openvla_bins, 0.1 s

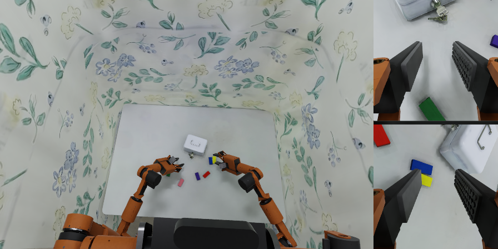R 164 189 1298, -43 -6 90, -23 -96 -17, 40. L -42 212 1321, 47 2 88, 66 66 -37, 37. Camera 1327, 0 -45 -89

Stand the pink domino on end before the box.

126 126 127 129 127 128 147 126 146 120 124 115 117 134
